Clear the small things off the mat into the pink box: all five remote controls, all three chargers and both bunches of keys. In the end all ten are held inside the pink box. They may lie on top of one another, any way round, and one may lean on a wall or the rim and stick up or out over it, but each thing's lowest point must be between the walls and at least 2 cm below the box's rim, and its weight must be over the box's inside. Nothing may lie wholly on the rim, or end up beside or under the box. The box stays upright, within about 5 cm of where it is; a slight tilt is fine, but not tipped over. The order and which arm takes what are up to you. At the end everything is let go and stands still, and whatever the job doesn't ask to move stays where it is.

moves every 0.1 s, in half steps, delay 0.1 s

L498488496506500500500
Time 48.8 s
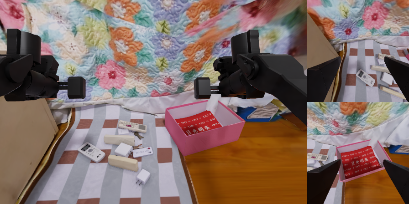C534 R552574371497565576600500504087 L426572367495562578600501505086

L495460484520498501500
L490422467538496502500
L486394447552496502500
L485378429562494505500
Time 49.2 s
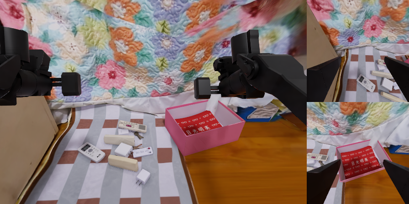C534 R552574371497565576600500504087 L425562362493547588600501507086

L490380415564494507500
L494396412558496507500
L496418422546496506500
L498450448530498503500
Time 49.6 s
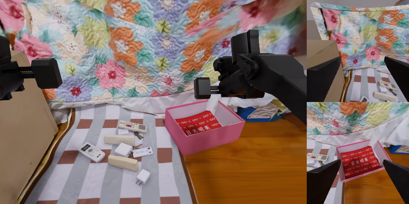C534 R552574371497565576600500504087 L423540347489507599599501511086

L501480478512500501500
L500496494
hold
hold
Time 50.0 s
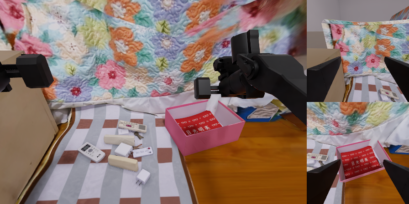C534 R552574371497565576600500504087 L423534342488497599599501512086

hold
R496502504498498500500
R481504513496490498500
R461508526492480494500
R440514539490468490500
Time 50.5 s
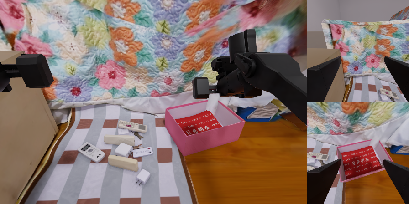C534 R549574373495567574600499507087 L423534342488497599599501512086

R422524548487460487500
R403532554485452485500
R385542553485446485500
R370556550485440485500
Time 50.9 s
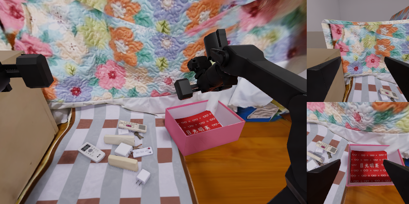C534 R533580382480575564593493537087 L423534342488497599599501512086

R360566542485438485500
R352576531485436485500
R347586517485434487500
R348592503487436487500
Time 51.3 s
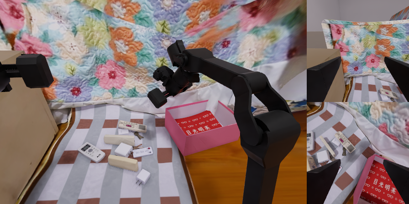C534 R504594390464583542567492573087 L423534342488497599599501512086

R354594489488438489500
R365594478490442492500
R381590470490448496500
R400584465492454496500
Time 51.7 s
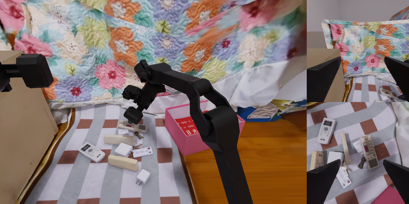C534 R476614388457589517530497595087 L423534342488497599599501512086

R419568466494462498500
R443552473494474498500
R467528484498484500500
R488510495
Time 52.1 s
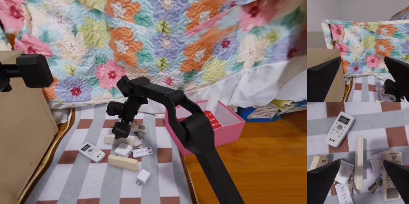C534 R462627382456590503508501600087 L423534342488497599599501512086

hold
hold
hold
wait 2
R500502500500502500460
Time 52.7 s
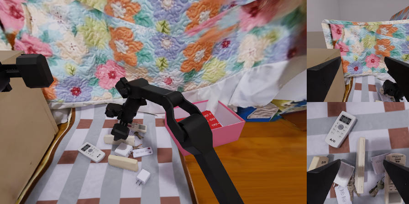C534 R461628381456590501506501600087 L423534342488497599599501512086

R500508502500502500460
R500510500500504500469
R500508500502504500491
R500508502502504502508
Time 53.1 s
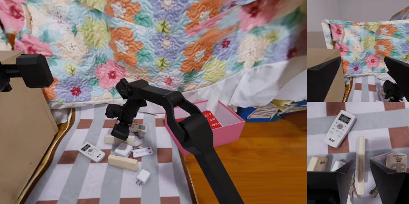C534 R461629381456590502507501600031 L423534342488497599599501512086

R500506502
R500516502
R498522500
R498526500
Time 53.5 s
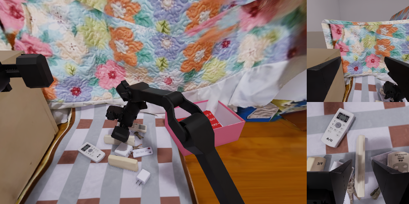C534 R461632381455589504508500600039 L423534342488497599599501512086

R500528502
R500520500
R500510500500502500461
R500506500500502500461
